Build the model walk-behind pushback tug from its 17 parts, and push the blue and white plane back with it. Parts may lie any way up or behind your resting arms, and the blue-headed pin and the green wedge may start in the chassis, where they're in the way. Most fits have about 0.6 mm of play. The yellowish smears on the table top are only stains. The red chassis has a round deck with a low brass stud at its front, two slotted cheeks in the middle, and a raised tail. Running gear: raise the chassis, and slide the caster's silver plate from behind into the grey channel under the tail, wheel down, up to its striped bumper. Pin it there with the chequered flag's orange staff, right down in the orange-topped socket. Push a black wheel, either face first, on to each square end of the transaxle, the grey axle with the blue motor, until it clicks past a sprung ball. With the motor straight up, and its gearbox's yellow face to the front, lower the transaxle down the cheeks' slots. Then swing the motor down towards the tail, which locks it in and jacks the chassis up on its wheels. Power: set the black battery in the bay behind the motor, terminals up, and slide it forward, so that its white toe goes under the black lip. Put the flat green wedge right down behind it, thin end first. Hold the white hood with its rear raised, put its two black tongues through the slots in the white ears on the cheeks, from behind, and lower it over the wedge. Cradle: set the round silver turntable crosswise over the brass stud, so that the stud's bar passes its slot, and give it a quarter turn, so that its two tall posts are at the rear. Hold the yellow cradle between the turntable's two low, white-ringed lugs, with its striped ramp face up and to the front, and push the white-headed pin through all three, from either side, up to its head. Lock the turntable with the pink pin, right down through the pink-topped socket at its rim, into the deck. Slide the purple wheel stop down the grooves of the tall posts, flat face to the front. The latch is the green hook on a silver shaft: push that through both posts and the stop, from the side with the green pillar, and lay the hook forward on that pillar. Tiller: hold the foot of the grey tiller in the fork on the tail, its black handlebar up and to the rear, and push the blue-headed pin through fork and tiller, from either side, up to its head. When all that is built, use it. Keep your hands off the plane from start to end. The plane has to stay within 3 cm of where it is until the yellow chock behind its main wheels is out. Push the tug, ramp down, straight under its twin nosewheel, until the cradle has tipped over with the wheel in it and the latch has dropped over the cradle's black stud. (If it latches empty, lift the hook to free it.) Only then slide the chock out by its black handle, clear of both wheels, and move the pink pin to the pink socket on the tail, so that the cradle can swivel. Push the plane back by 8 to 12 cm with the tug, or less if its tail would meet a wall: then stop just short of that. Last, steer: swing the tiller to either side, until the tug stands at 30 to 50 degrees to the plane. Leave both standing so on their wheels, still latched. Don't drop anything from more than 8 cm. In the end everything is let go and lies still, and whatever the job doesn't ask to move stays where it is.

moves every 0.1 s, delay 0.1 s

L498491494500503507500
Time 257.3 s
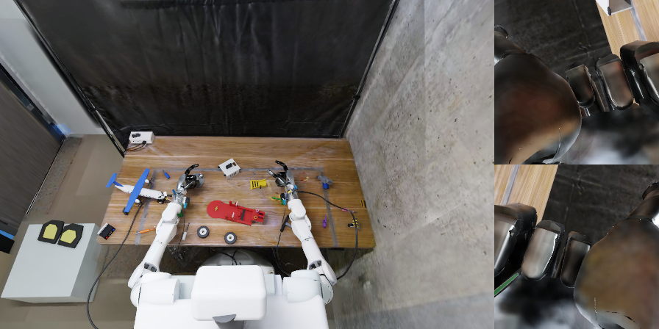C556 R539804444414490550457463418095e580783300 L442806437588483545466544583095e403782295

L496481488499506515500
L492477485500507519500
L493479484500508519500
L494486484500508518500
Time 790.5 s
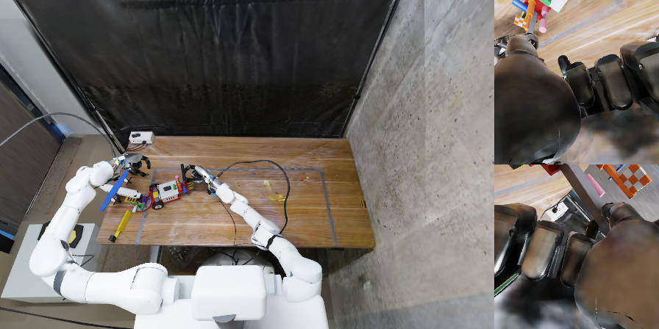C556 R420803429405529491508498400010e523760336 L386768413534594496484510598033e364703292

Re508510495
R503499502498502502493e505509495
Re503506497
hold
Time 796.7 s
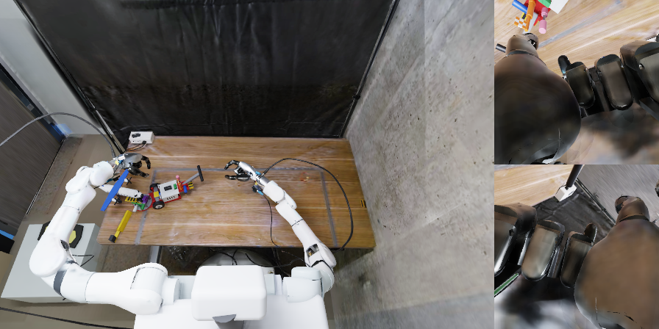C556 R479782423405529492508498400036e580777314 L386768413534594496484510598033e364703292

hold
hold
hold
hold
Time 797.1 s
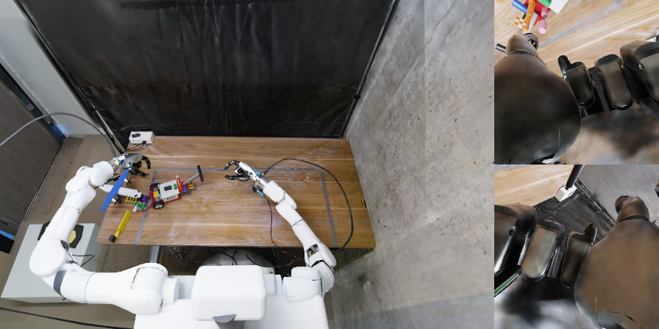C556 R479782423405529492508498400036e581777314 L386768413534594496484510598033e364703292

hold
hold
hold
hold
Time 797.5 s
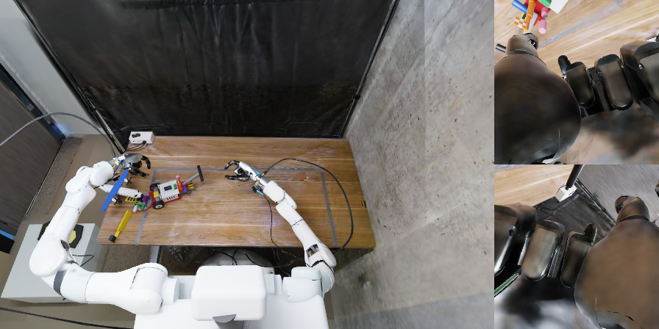C556 R479782423405529492508498400036e581777314 L386768413534594496484510598033e364703292

done
